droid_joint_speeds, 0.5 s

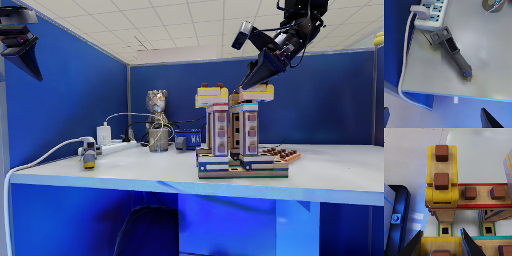R joints 7 101 90 -72 -47 -82, 333 -136 194, -3 73 -68, 100 3 -2, 31. L joints 7 51 49 -37 8 8, 292 318 216, 76 -5 -65, -7 -100 0, 77. Camera -54 -23 124, 100 1 -4, 1 -100 -1

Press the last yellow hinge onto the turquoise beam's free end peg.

[0.00, 0.01, -0.04, 0.02, 0.04, 0.00, 0.80, 0.00, 0.00, 0.00, 0.00, 0.00, 0.00, 0.12]
